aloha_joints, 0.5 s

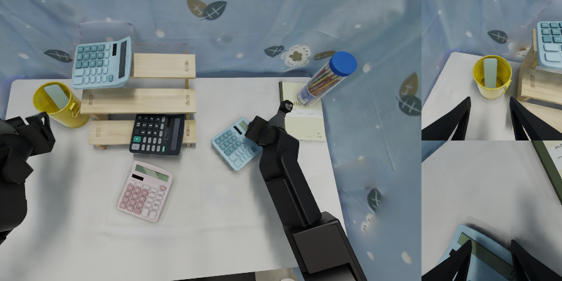R joints -18 14 20 -80 -39 -42 51, 495 -242 36, 52 1 -86, -45 -85 -28, 48. L joints 26 -45 -45 105 48 52 -37, 500 307 194, 81 13 -57, 16 -99 1, 49. Camera 296 -26 663, 26 -10 -96, -9 -99 8
[0.446, -0.781, -0.791, 1.837, 0.834, 0.913, -0.642, 0.49, -0.311, 0.250, 0.341, -1.394, -0.683, -0.733, 0.897, 0.48]

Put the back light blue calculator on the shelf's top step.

[0.446, -0.781, -0.791, 1.837, 0.834, 0.913, -0.642, 0.50, -0.164, 0.155, 0.252, -1.581, -0.659, -0.861, 0.787, 0.44]
